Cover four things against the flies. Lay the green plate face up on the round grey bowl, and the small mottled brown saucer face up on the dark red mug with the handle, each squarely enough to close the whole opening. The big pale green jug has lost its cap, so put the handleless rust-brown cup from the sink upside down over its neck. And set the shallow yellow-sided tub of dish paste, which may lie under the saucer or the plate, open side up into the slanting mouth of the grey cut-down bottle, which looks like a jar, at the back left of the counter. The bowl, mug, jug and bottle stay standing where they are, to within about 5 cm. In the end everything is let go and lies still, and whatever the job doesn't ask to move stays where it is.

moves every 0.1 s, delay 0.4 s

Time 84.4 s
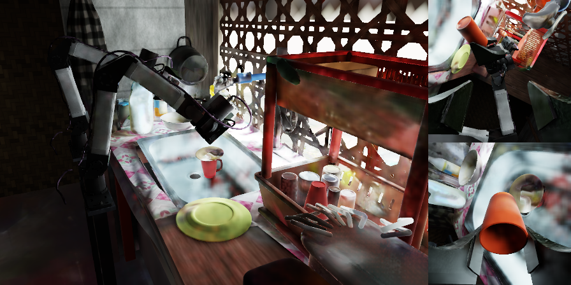C521 R487600544513531594565569468054 L461570572587532462541411519086

R483449520520501499490 L503499503
R486452516518502497490 L502499502
R488457513516503497490 L501499501
R490462510514504497490 L501499501
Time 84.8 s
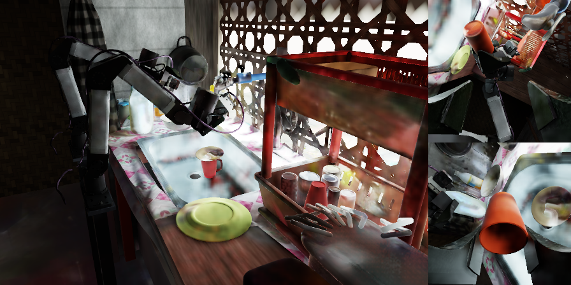C521 R481592551513515598560577480054 L462570572587532463541411519086

R493466508512505497490
R494470506510505497490
R495473504509506497490
R495475504509506497490
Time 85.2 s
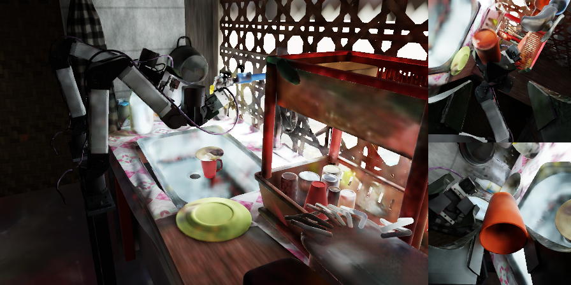C521 R477583557511502599558581492054 L462570572587532464541411519086

R496477503509506497490
R496477504509505498490
R497479502508505497490
R498482501506505497490
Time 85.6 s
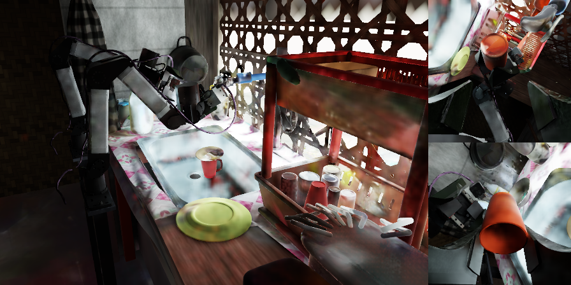C521 R475579559511496599557582497054 L462569573587532464541411519086

R499486500505505498490
R499487499505505498490
R499487499505505498490
R499488499504505497490
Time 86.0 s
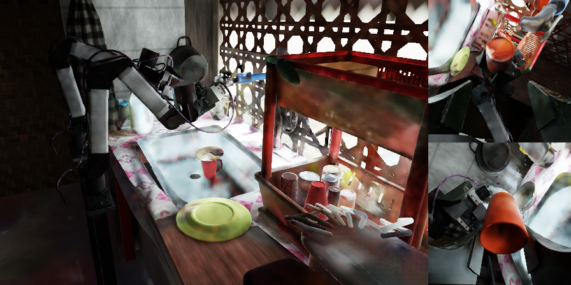C521 R474576560511492599557582500054 L462569573587532464541411519086

R499488499504505497490
R499488499504505497490
R499488499504505497490
R499488499504505497490
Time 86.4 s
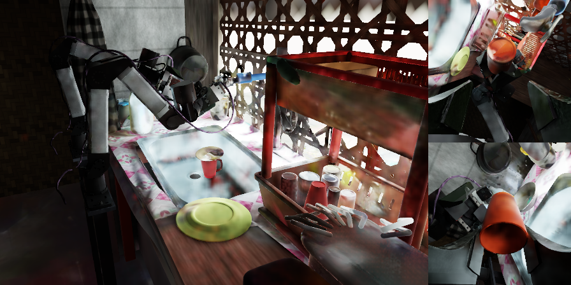C521 R474576560512491599557582501054 L462569573587532464541411519086

R499488499504505497490
R500488499504504497490
R501491499503503498490
R501495500
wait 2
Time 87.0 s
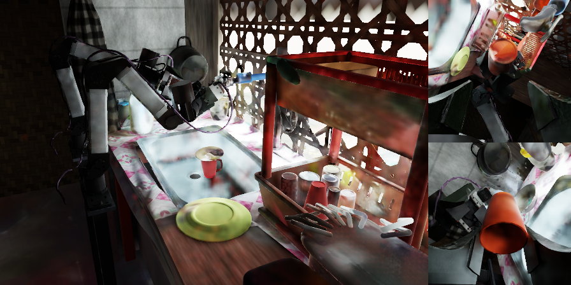C521 R473575560514490598558582500054 L462569573587532464541411519086

hold
hold
L503499499501501499500
L506499497502502498500
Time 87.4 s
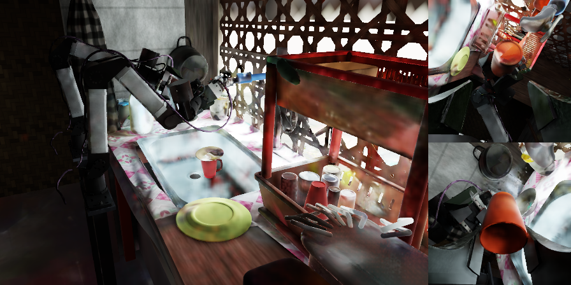C521 R474573560516488598559581501054 L462569573587532464541411519086

L512499494504505497500
L515499491505507496500
L517500488506509496500
L517501485506510495500
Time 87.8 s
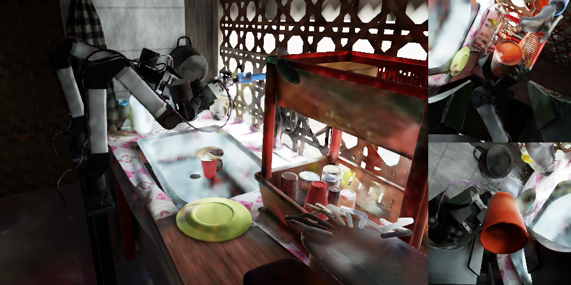C521 R473573560516488598558581501054 L463569573588532464541411519086

L515502484505509496500
L512503484504507497500
L508502486503506498500
L507502489502505498500
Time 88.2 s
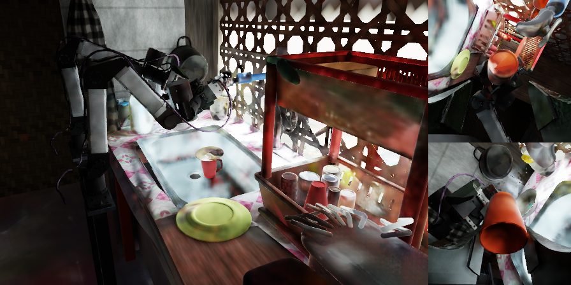C521 R473573560516487598559581501054 L469569572587532462539409514086

L506502491501503498500
L506504491501503499500
L505504491
L507504492
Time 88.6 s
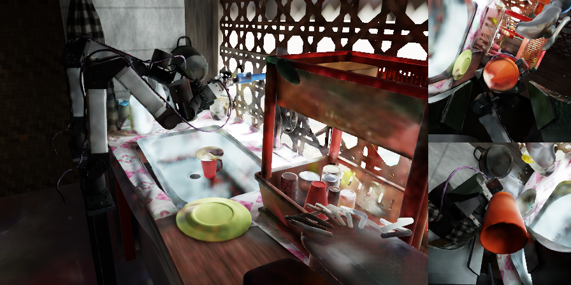C521 R473573560516487598559581501054 L474570569586531459538408510086

L507503493
L505503495
L502502496
L501502498
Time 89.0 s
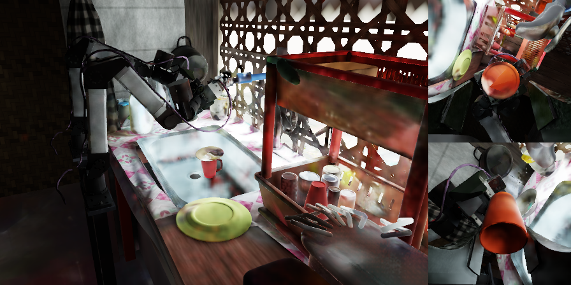C521 R473573560516487598559581501054 L476571567585531457538408509086

L501502498
L500502498
L500502497501500500460
L500502498501500500460
